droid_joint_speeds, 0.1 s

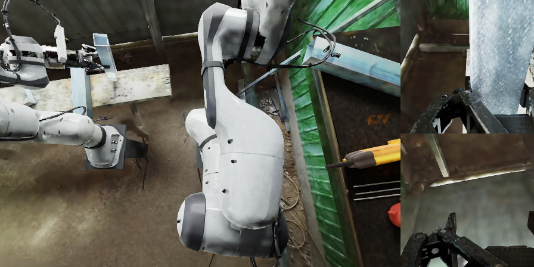R joints -6 -63 -6 -160 -1 126 -10, 347 -352 407, 49 0 -87, 3 100 2, 88. L joints -4 -5 29 -159 -65 112 -30, 352 227 168, 17 -87 -47, -98 -19 -1, 54. Camera -113 -212 948, 14 0 -99, -1 -100 0

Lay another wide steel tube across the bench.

[0.00, 0.00, 0.00, 0.00, 0.00, 0.00, 0.00, 0.00, -0.04, -0.54, -0.32, -0.22, 0.44, 0.71, -0.64, 0.84]
